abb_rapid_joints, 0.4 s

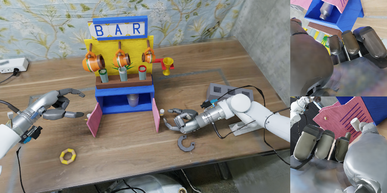R joints -16 -57 -76 -60 -142 -58 -63, 488 -154 74, 69 72 0, 71 -68 17, 28, tips -53 -141 235, -52 -180 236, -22 -139 139, -2 -145 133, 13 -153 127. L joints 59 47 1 -98 -5 -18 -27, 516 184 209, -7 -82 -57, 100 -5 -6, 70, tips -61 131 219, -63 216 220, -21 150 135, -3 156 125, 14 163 110. Camera 108 26 793, 57 -12 -82, -20 -98 0
T_ROB_R: MoveAbsJ [-16.5,-57.1,-75.7,-60.1,-141.8,-58.2,-63.2], vmax, fine, tool0;
T_ROB_R: g_MoveTo 28.4;
T_ROB_R: Set_thumb [-52.8,-141.3,235.1];
T_ROB_R: Set_index [-52.0,-180.4,235.9];
T_ROB_R: Set_middle [-21.6,-139.5,139.5];
T_ROB_R: Set_ring [-1.9,-144.7,133.5];
T_ROB_R: Set_little [12.7,-153.3,126.5];
T_ROB_L: MoveAbsJ [59.4,46.7,1.5,-98.3,-4.9,-18.0,-27.3], vmax, fine, tool0;
T_ROB_L: g_MoveTo 69.5;
T_ROB_L: Set_thumb [-60.7,131.0,219.1];
T_ROB_L: Set_index [-62.7,215.8,219.7];
T_ROB_L: Set_middle [-20.6,150.5,135.3];
T_ROB_L: Set_ring [-3.0,156.5,125.4];
T_ROB_L: Set_little [14.2,163.3,110.0];

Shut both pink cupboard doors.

T_ROB_R: g_MoveTo 29.0;
T_ROB_R: Set_thumb [-52.9,-141.3,235.1];
T_ROB_L: MoveAbsJ [36.4,45.0,13.5,-70.6,-5.9,-30.5,-44.1], vmax, fine, tool0;
T_ROB_L: g_MoveTo 72.0;
T_ROB_L: Set_thumb [-60.7,131.2,219.1];
T_ROB_L: Set_index [-62.6,215.6,219.7];
T_ROB_L: Set_ring [-2.9,156.4,125.6];
T_ROB_L: Set_little [14.2,163.4,110.0];
